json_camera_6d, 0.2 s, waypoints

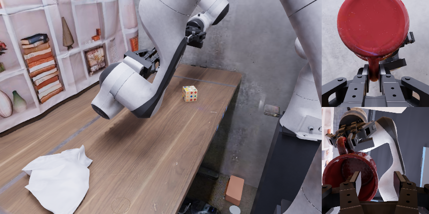R 85 -268 877, -43 51 -74, 90 32 -30, 43. L -12 -205 850, 51 -67 54, 84 53 -14, 12. Camera 516, 0 -87 -49
{"right": {"position": [0.085, -0.268, 0.877], "rotation": [-0.087, 0.797, 0.597, 0.896, 0.324, -0.303], "gripper": 0.043}, "left": {"position": [-0.012, -0.205, 0.850], "rotation": [0.185, -0.522, -0.833, 0.839, 0.525, -0.142], "gripper": 0.012}}

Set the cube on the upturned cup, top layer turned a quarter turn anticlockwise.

{"right": {"position": [0.094, -0.258, 0.904], "rotation": [-0.074, 0.717, 0.693, 0.924, 0.311, -0.223], "gripper": 0.083}, "left": {"position": [-0.007, -0.192, 0.854], "rotation": [0.222, -0.617, -0.755, 0.834, 0.521, -0.181], "gripper": 0.000}}
